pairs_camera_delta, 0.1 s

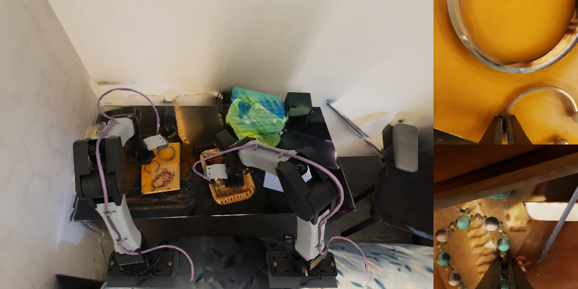R 43 138 938, -15 52 84, -9 -86 51, 5. L -260 62 961, 9 50 86, 59 67 -45, 4. Camera 893, 1 -52 -86

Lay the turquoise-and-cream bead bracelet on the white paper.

R: position x=+3 y=+5 z=+2 rotation rx=-0.5 ry=+0.8 rz=+0.0 grip=-5 | L: position x=-4 y=-9 z=+1 rotation rx=+1.9 ry=-0.9 rz=+0.1 grip=-4
